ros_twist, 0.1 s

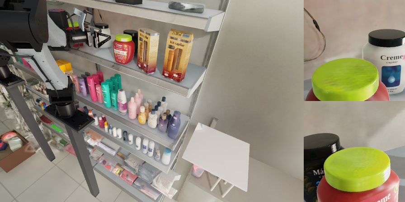R 305 -177 407, 93 -37 1, -37 -93 -7, 98. L 305 212 416, 91 -41 4, -41 -91 -4, 98. Camera -242 -742 600, 71 36 -60, 50 -86 8

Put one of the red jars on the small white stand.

right_twist: {linear: {x: 0.116, y: -0.030, z: -0.010}, angular: {x: -0.06, y: -0.08, z: -0.35}}
right_gripper: {position: 0.098}
left_twist: {linear: {x: 0.108, y: -0.036, z: -0.008}, angular: {x: -0.05, y: 0.01, z: -0.17}}
left_gripper: {position: 0.098}
